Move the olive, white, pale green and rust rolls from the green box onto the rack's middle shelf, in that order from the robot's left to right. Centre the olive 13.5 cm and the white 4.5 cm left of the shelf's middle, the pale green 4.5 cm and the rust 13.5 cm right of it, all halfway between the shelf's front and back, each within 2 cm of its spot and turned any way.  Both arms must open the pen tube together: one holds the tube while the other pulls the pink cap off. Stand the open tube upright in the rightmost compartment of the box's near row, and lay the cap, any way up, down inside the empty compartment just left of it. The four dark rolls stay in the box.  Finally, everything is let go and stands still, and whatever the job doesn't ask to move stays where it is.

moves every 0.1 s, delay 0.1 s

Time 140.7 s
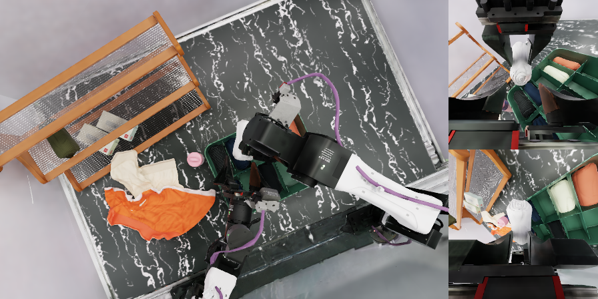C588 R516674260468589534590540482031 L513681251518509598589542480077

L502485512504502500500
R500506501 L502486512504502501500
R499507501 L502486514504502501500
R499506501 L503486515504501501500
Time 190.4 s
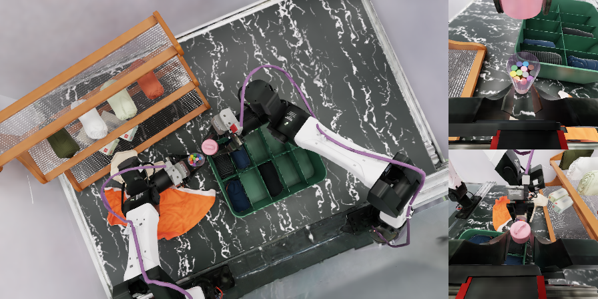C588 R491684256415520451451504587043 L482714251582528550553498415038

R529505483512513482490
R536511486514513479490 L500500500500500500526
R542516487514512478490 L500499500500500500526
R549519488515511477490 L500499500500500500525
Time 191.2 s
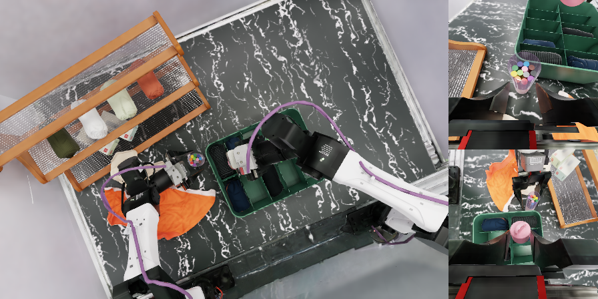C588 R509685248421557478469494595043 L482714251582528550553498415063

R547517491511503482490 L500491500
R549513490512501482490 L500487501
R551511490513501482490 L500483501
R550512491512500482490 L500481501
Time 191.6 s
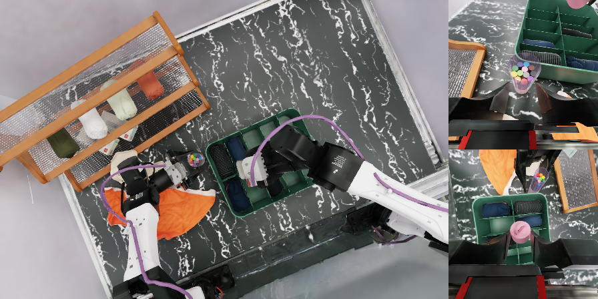C588 R521688246430570487471489595043 L482713251582529550553496415063

R553513491512499481490 L501477501
R555512492512498481490 L501476501
R554513493511498481490 L501477500
R553516493510498480490 L501479500
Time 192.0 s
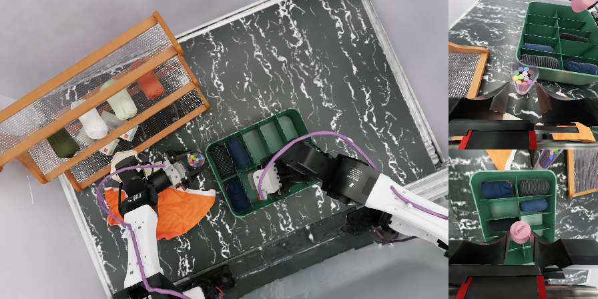C588 R534690244442581495469483593043 L482709251582528550553498415063

R548518494508497481490 L502481500
R544520494506497481490 L502484499
R540519495505497483490 L502485499
R531518495503497486490 L502486499
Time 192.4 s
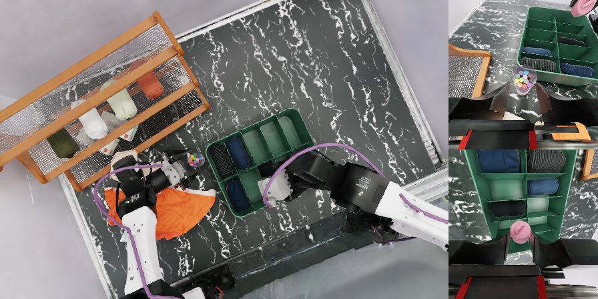C588 R543693243453588500465481592043 L482706251582528550553498415063

R524518495501497488490 L502486500
R518517495500498490490 L501487500
R515518495499498491490 L501487500
R514520494498498491490 L501488500
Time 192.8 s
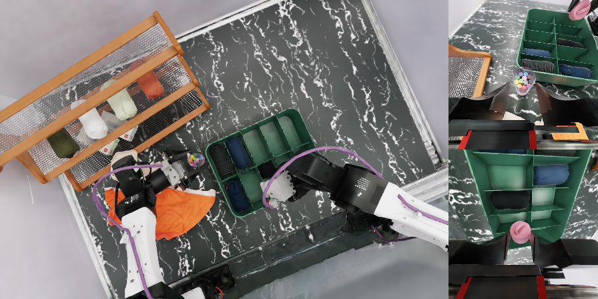C588 R547695243459591503463481591043 L482705251582529550553497415063

R515522494497498490490 L501488500
R514521494497498490490 L501488500
R513518494498498491490 L501487500
R513515494498498493490 L501486500
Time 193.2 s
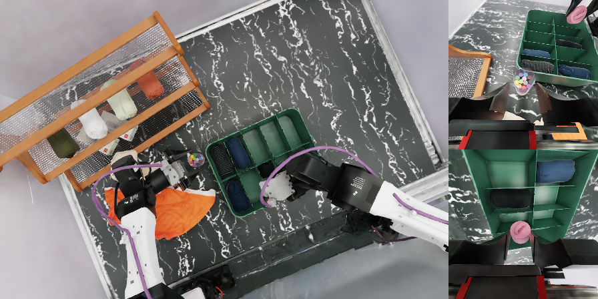C588 R548697243462593502463483591043 L482704251582529550553497415063

R512513495498498494490 L502487500
R512513495498498494490 L501488500
R511512495498498494490 L501490500
R510511495498498495490 L501491500
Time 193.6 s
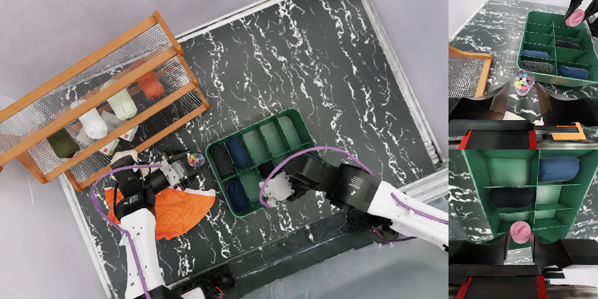C588 R549698243464593502462484591043 L482703251582529550553498415063

R507507497499499496490 L501491500
R504504498 L501491500
L501492500
L501494501
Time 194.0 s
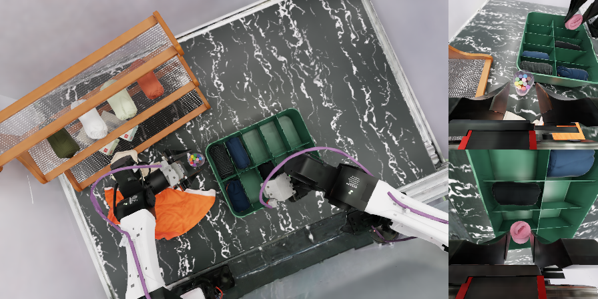C588 R551701242468595500460487591043 L482702251582528550553498415063

L501498500
hold
hold
hold
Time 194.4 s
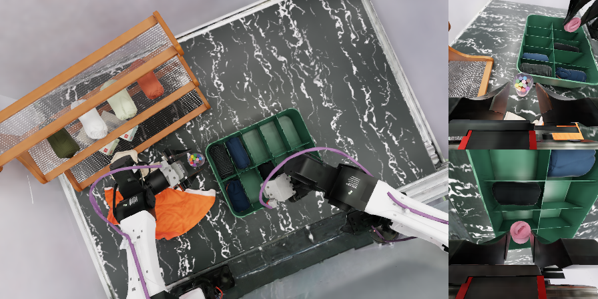C588 R551701242468595500460487591043 L482700251582528550553498415063

hold
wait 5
R500505499499500499490 L499502500500500500460
R500510498498500498490 L499502500500500500460
R501518498497500495490 L499502500500500500460
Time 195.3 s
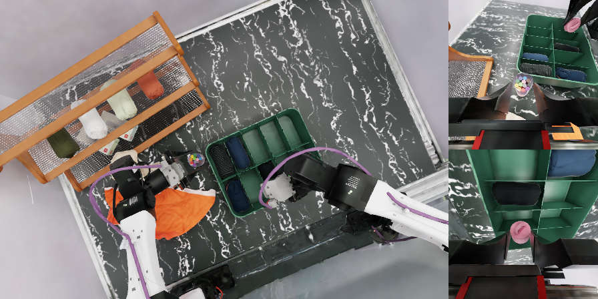C588 R551701242469595500460487591043 L482700251582528550553498415038

R501523498496501493490 L499501500500500500463
R500526499496501492490 L500501500500500500462
R499527499496501492490 L500501500500500500462
R498525500496501493490 L500501500
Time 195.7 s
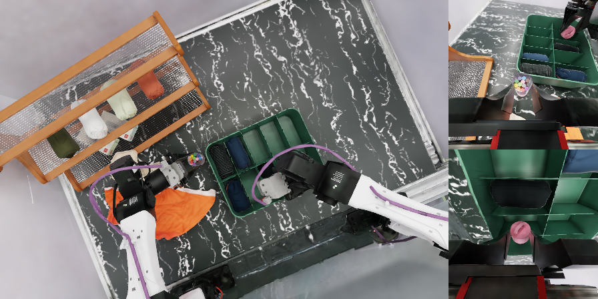C588 R552710241479598495459496591043 L482700251582528550553498415038

R497522501497501494490 L499501500
R496517501498501496490 L499497499
R495511502498501497490 L499492499
R495506503 L499478499
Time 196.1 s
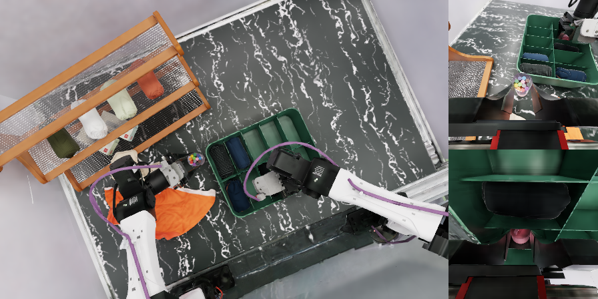C588 R553718240487599491458503591043 L482700251582528550553498415038

R495502503 L499465499
R495498503500501501514 L498451500
R495496503500501501514 L498442500
R495496503500501501514 L498455498
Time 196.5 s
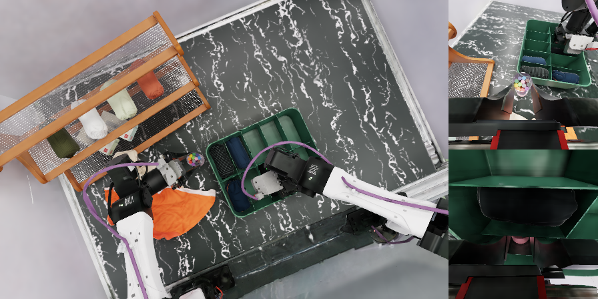C588 R553719240488599490458504591048 L482693252582529549552496415038

R495496503 L499457496
R494495503 L499459494
R495495503 L498466496
R496489502501501504500 L504460496
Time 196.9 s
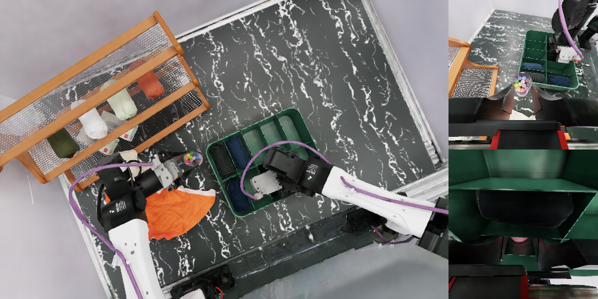C588 R552719241488599490458504591056 L482681252582529549552497415038

R499485501502501505500 L510458494502499499490
R500486500502501505500 L510464494
R500471500504501510500 L513468496503499499490
R500459499506501513500 L516475499503499499490
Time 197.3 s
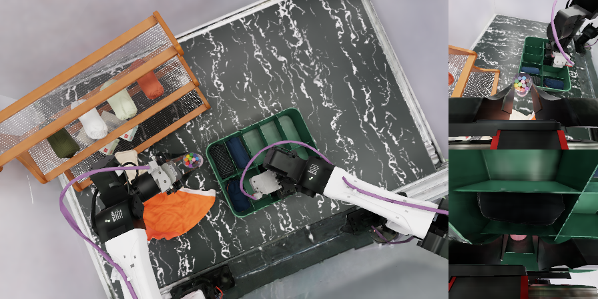C588 R551717241485599492458501591056 L483673250582528550553497415038

R502462498505501512500 L514483501
R505460498505501513500 L514490500
R508463498505502512500 L514495500502498499490
R509469497504502510500 L512498500
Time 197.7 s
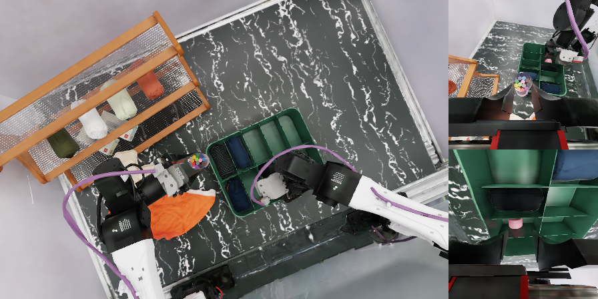C588 R549704242471596498459489591056 L488668250582527550553498415038

R515467503503507512500 L515496501502498499490
R521467510502511512500 L515493503504498500490
R522476510500512510500 L512494503504498500490
R526481514498516509500 L515495502504498500490
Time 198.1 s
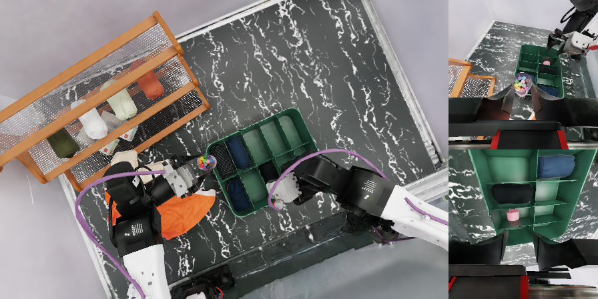C588 R553692245459591507468479592056 L494669249582526551553497415038

R530488515495518508500 L516495502505497500490
R536492518493522508500 L522496502505497500490
R538490520492524509500 L525494502505497499490
R537489518492523510500 L527491504506496499490
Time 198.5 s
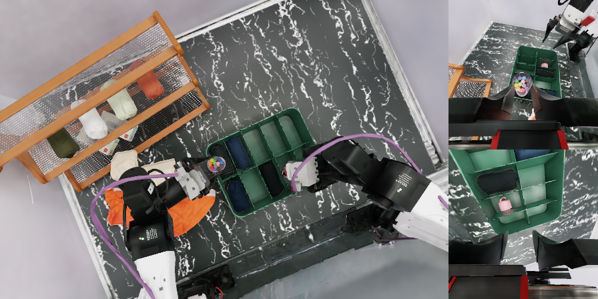C588 R563687252455588514490479597056 L501670248582525551553497415038

R535489517492523510500 L528491505507495499490
R534491517492522510500 L532492505507495499490
R533492516491522510500 L535491506508494498490
R531492516492521510500 L538490506508494498490
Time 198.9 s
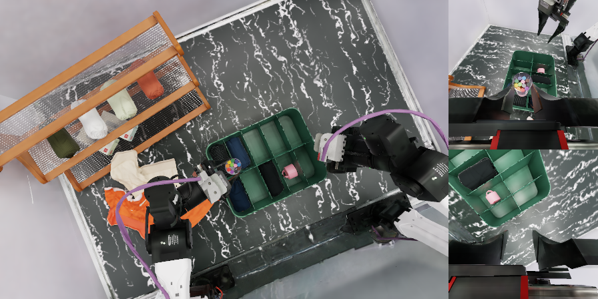C588 R573684260453585521513483598056 L510670247583523551553497415038

R529490515492520511500 L539490506509493497490
R520490510495515510500 L529488508509493497490
R518486511496515510500 L529487508509492497490
R517482514497515511500 L530486509510491497490
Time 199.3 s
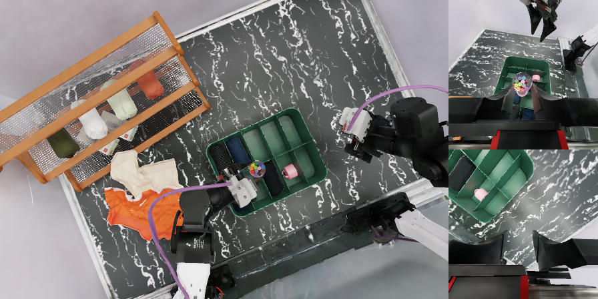C588 R584683265454585525535492593056 L524671245583521552553498415038

R515482513498514510500 L526486509509492497490
R514484513499513510500 L531486506510493496490
R511488510498510509500 L531485508510492496490
R507490508498508508500 L525487509509491496490
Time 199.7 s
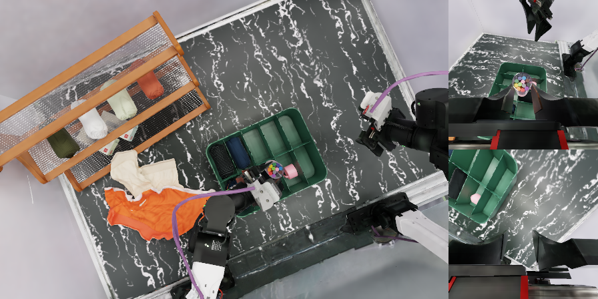C588 R590680270453583531550496587056 L535671244582519554555500416038

R505490508499506507500 L531488508509492495490
R501493505499504506500 L532490509509491495490
R499495503499503505500 L527493511508491495490
R499495503500502505500 L529496510507492496490
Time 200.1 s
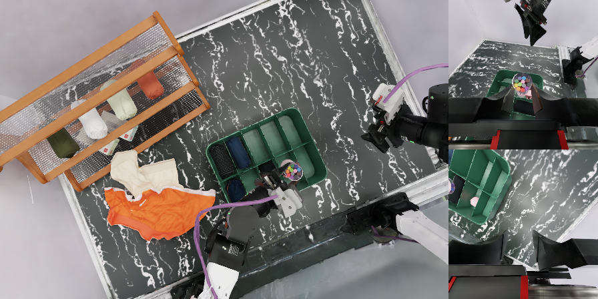C588 R593678272453582533556499583056 L548669243582515556556504417038

R497494502501501504500 L526496511506492495490
R497494502501500504500 L524495512506491495490
R496495502501500504500 L520492512507492495490
R496495502501500504500 L515492512506493495490
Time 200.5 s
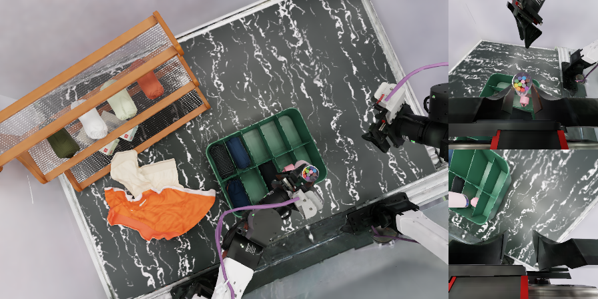C588 R594678272453582533557500582056 L557673242580515557558504418038

R497495502501500504500 L509491514506493496490
R498496503501500503500 L507492515506494496490
R498496503 L506492514506494496490
R498498502 L506490513506495495490
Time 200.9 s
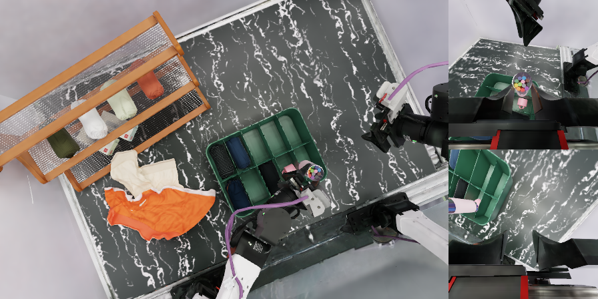C588 R593678272451581533557502582056 L559676243579517559560504420038

R499499502 L507488512506496495490
R499500502 L507488512506496495490
L507488512506496495490
L506486511506496495490
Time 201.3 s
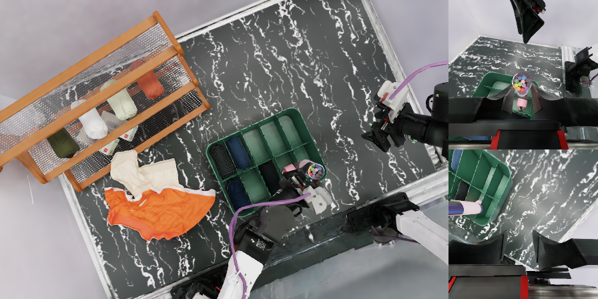C588 R593677272450580533557501582056 L561679243578518560560503420038

L504482511507497495490
L503480511507497495490
L502479511507497494490
L503479511507497494490
